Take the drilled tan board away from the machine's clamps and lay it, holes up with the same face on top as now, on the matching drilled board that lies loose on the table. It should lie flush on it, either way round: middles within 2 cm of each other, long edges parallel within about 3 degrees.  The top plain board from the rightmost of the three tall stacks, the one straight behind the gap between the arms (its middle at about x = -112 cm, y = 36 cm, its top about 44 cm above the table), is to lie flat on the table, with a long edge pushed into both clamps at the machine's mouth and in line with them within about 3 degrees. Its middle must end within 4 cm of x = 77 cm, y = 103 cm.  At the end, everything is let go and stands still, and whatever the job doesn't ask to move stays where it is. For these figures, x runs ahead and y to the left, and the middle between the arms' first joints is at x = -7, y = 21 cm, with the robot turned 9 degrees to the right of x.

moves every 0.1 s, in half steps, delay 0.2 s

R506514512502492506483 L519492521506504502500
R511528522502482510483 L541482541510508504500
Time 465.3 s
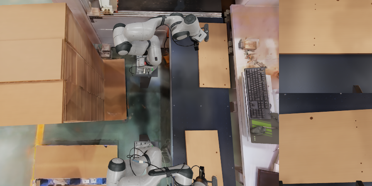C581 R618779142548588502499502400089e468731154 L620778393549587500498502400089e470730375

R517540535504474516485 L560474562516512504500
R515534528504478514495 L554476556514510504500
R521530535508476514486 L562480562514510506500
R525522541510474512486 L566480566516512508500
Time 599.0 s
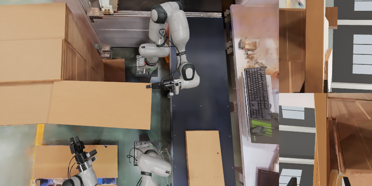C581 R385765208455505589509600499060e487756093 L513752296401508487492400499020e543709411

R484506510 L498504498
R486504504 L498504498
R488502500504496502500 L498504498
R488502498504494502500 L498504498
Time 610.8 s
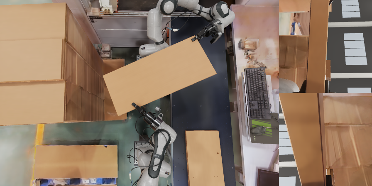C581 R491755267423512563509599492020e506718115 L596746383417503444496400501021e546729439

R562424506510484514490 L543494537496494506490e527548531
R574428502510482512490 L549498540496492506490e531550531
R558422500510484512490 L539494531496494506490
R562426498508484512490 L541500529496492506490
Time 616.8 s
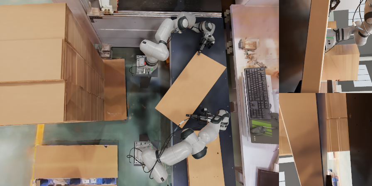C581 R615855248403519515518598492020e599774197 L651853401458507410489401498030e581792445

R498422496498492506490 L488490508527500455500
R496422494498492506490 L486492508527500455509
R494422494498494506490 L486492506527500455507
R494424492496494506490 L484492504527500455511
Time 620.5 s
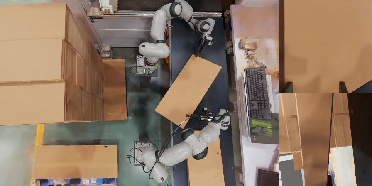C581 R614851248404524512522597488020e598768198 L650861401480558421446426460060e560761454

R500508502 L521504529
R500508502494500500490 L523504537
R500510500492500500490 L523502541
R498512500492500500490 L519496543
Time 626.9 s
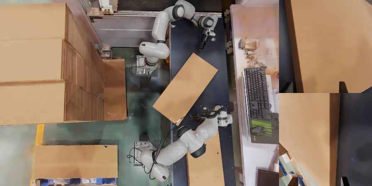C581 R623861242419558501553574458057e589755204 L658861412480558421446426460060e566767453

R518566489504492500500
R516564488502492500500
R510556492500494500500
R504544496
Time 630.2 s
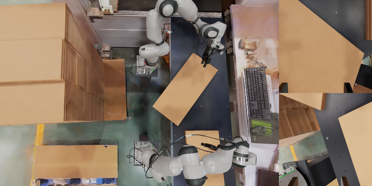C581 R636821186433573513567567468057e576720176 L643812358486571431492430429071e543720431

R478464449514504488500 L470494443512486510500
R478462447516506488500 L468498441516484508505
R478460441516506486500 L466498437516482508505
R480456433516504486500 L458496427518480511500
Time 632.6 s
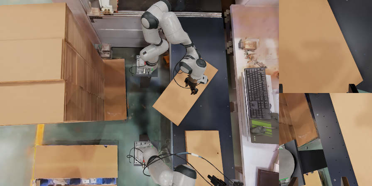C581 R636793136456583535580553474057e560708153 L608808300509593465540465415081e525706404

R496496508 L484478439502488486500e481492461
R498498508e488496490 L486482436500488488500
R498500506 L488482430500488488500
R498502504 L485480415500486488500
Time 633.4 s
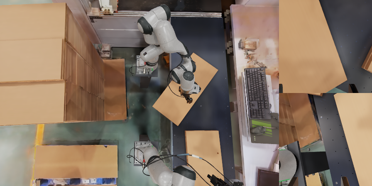C581 R635792137456582537581554477057e559708152 L598806281522593469548462421081e523704393

L492498426500492494500
L492508424500492496500
L494514422500492500500
R502502496 L491522412500492502500
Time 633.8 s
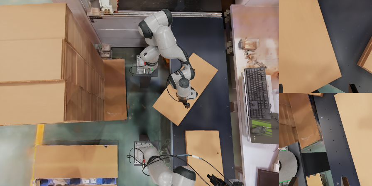C581 R635792137456582537580555476057e559708152 L594808271525592471551462423081e525703385

R502502496 L496514428
L496524426500496502500
L496532424500494504500
L492540418502494506500
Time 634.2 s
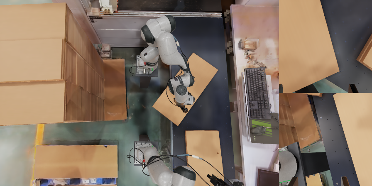C581 R635792137456582537580554476057e559708152 L590813262524593473555464424081e529702376

L496528432500494506500
L496536430500494508500
L496542430500494510500
L494552426502494512500
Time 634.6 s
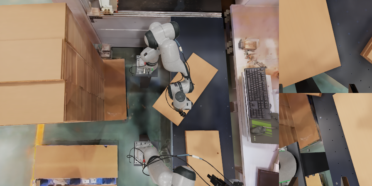C581 R635792137456582537581554476057e559708152 L587820255521594475558467426081e534703368

L496538436502496508500
L496546434500496512500
L492550434500494514500
L488560430499492518500
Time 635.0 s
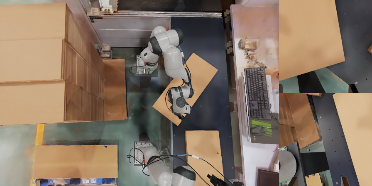C581 R635792137456582537581554476057e559708152 L585829248515596477563473427081e541706358

L490544440500494514500
L486550438499492518500
L484554435497490520500
L480562431497490524500
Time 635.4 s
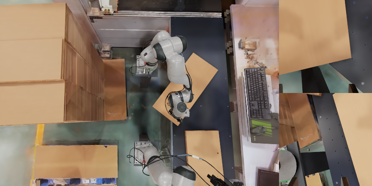C581 R635792137456582537581554476057e559708152 L583839242509598480567479429081e548711349

L486546442497492520500e547542451
L488550442497492520500e551548452
L492556442495490522500
L492556444495490524500
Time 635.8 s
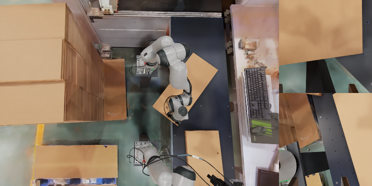C581 R635792137456582537581554476057e559708152 L579849237500598481572487432081e554716341

L492566444495490524500
L494566446495492522500
L497550452495494518500
L501544460494498512500
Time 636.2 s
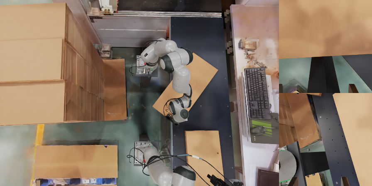C581 R635792137456582537581554476057e559708152 L577859233490598481578496437081e561723336

L505534466494500508500
L507528470494502506500
L507516474494502504500
L509510476494504502500
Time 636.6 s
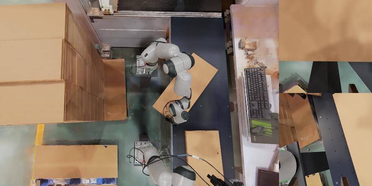C581 R635792137456582537581554476057e559708152 L576869230484597481580501440081e566730331

L511506478494504502500
L511506480494504500500
L511506480494504500500
L511508482494506500500
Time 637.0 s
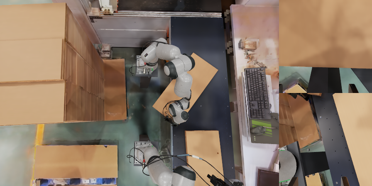C581 R635792137456582537581554476057e559708152 L575872230483597480580502441081e568733329

L513508482494506500500
L513504482494506498500
L515498482496504498500
L513494482496504498500
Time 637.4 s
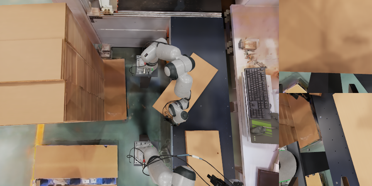C581 R635792137456582537581554476057e559708152 L575875230483596480580502441081e569734328

L515490482496504498500
L515488482496504498500
L515488482496504498500
L510492486
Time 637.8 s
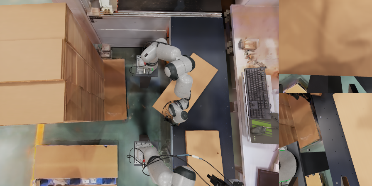C581 R635792137456582537581554476057e559708152 L575876229483596480580502441081e569735328

L506496492
hold
hold
hold
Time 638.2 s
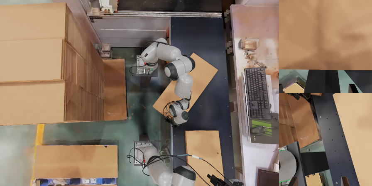C581 R635792137456582537581554476057e559708152 L577874227483596478580500439081e569735328

hold
hold
hold
hold
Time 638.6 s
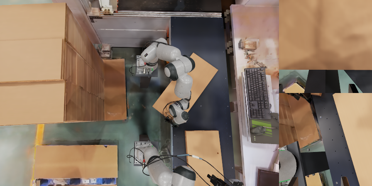C581 R635792137456582536581554476057e559708152 L577875227483596478579500439081e569735328

hold
L508500512
L515506520
L519508527
L519510531
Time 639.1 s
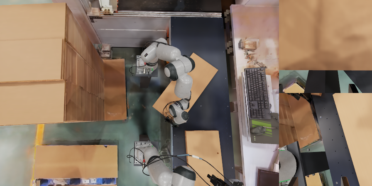C581 R635792137456582536581554476057e559708152 L577875227483596478579500439081e569735328

L517510533502500500500
L515510532
L513510530502500500500
L513510530504502498500
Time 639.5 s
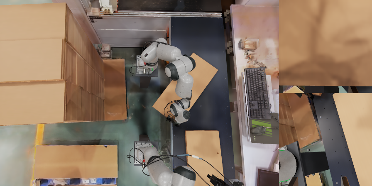C581 R635792137456582537581554476057e559708152 L581876230484596479580500440081e570736328

L527510541
L538510551504500498500
L556510566506498498500
L574508580506496498500
L581508589506496498500
L593508601506494498500e527478545
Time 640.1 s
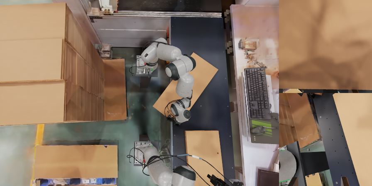C581 R635792137456582536581554476057e559708152 L582876231484596479580500440081e571736329

L605508611506492498500e530476551
L599508609506494498500
L589512609508494496500
L565514598506496496500
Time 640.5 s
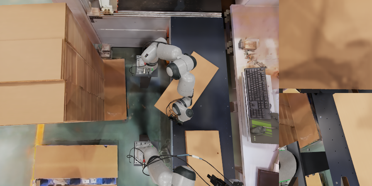C581 R635792137456582536581554476057e559708152 L589876234484596478582500442081e573735330

L551512586506498498500
L547508583506496498500
L553508586504496498500
L557508592504496498500
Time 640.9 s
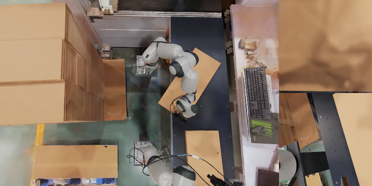C581 R635792137456582536581554476057e559708152 L599877242485596478583500445081e576734334

L561508596504496498500
L561508598506494498500e519482543
L567510606506494498500
L569514608506494498500
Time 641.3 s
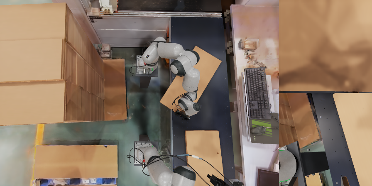C581 R635792137456582536581554476057e559708152 L605877245486596478584500446081e578734337

L563516606506494500500
L555516602506496500500e519488541
L559516608506496500500
L561516612506494500500
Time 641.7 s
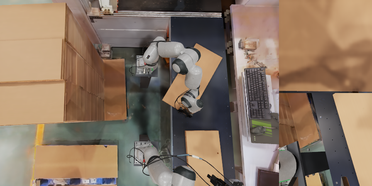C581 R635792137456582536581554476057e559708152 L613877251487596477586499449081e580734340

L559516612506496500500
L553510610506496500500
L560514618506494500500e517486547
L570514628506494500500
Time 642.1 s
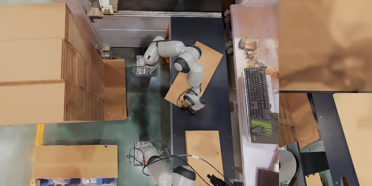C581 R635792137456582536581554476057e559708152 L619877256488596476587499451081e583733343

L566512628508494500500
L554516618508496500500
L545518605506496500500
L541522599506496500500e515494534
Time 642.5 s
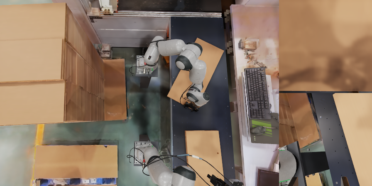C581 R635792137456582536581554476057e559708152 L628877266488596476589499454081e585733347

L545520605506496500500
L554522618506494500500e519494543
L564520628506494500500
L562520630508494500500
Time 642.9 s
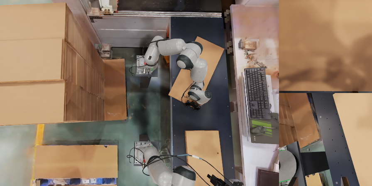C581 R635792137456582536581554476057e559708152 L632877269489596475590499456081e586732349

L558514630508494500500e516492551
L568514640508492500500
L558510634508494500500e514488552
L566508644508492500500
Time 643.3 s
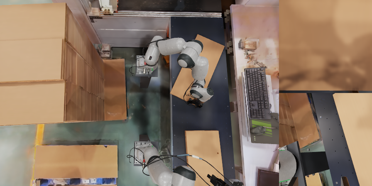C581 R635792137456582536581554476057e559708152 L637877274490596474591498458081e587732352

L560510638508494500500
L552508628508496500500e510490550
L556510634508494502500
L560508634508492500500e514492554
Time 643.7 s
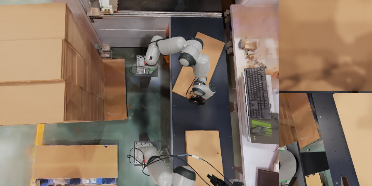C581 R635792137456582536581554476057e559708152 L644877282491596474592498460081e588732355

L562506640506492502500e514494558
L560508636506492500500e514494556
L564504644506492502500e514492560
L560506642506492502500
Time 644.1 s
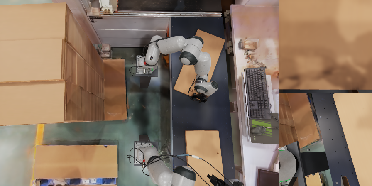C581 R635792137456582536581554476057e559708152 L649877287491596474592498462081e590732358

L550506630506494502500
L535510603506496500500
L529506583506496500500
L530506577506496500500
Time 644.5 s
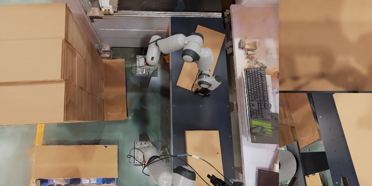C581 R635792137456582536581554476057e559708152 L658877302492596475594499466081e592732363

L533502583506496500500
L539502593506494500500
L539504595504494502500
L531506587504496502500
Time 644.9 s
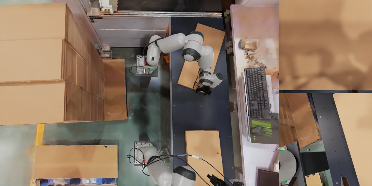C581 R635792137456582536581554476057e559708152 L662876307493596475595498468081e592732366

L526512579504496502500
L522514569
L518514563
L516514559504498500500
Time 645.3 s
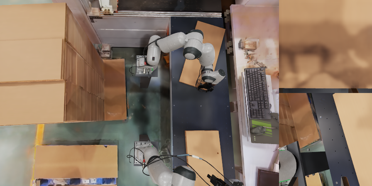C581 R635792137456582536581554476057e559708152 L666876314493597475595499470081e593732369

L516516559
L516520559
L516520559504498500500
L518524561
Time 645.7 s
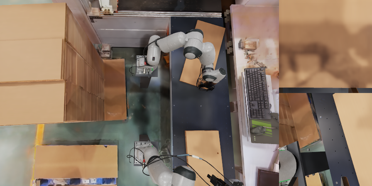C581 R635792137456582536581554476057e559708152 L668875316493597475596499470081e593732370

L516524557
L512522554
L508520550
L507518548
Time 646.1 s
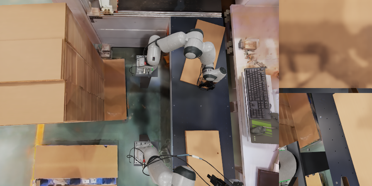C581 R635792137456582536581554476057e559708152 L669876318494597475596499471081e594733370

L507518546
L500500500500500500500
hold
hold
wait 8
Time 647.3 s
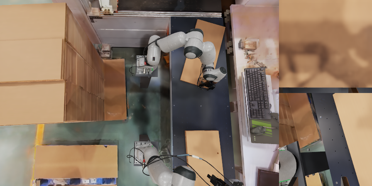C581 R635792137456582536581554476057e559708152 L670876318494596474596498471081e594733370

hold
hold
hold
L500498502500500502500
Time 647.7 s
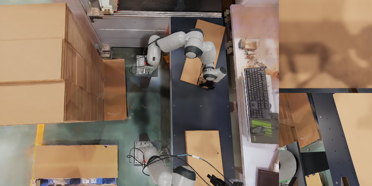C581 R635792137456582536581554476057e559708152 L670876318494596474596498471081e594733371

L500496504498500506500
L504496512500500504500
L507500518
L513504524
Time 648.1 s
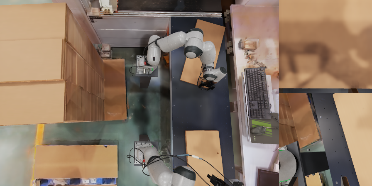C581 R635792137456582536581554476057e559708152 L669876319493596474596499471081e594733371

L515508532502500500500
L525512547504498498500
L532514559
L544514579504496498500
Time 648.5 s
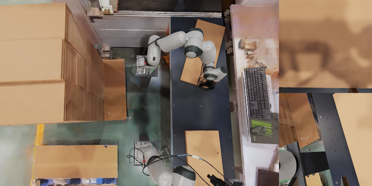C581 R635792137456582536581554476057e559708152 L669875319492596474596500471081e594733372

L553514596506494498500
L555520602506494498500
L553524602506496498500
L547524597504496500500
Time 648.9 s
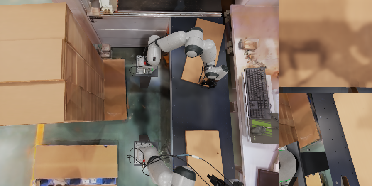C581 R635792137456582536581554476057e559708152 L674875324494596474596499473081e595734374

L545524593
L543522589504498500500
L543520589504498500500
L543522589504498500500
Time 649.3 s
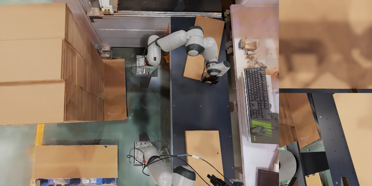C581 R635792137456582536581554476057e559708152 L680876333495597474597499477081e597736377

L543524589504498500500
L543522593504498500500
L543522593504498500500
L543520593504498498500
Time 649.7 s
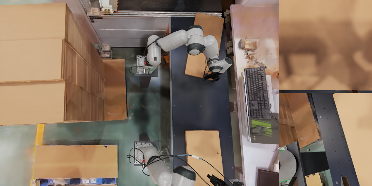C581 R635792137456582536581554476057e559708152 L685877341495597475598499480081e598738380

L541522593504498498500
L541522593504498498500
L539522595504498500500
L539524595
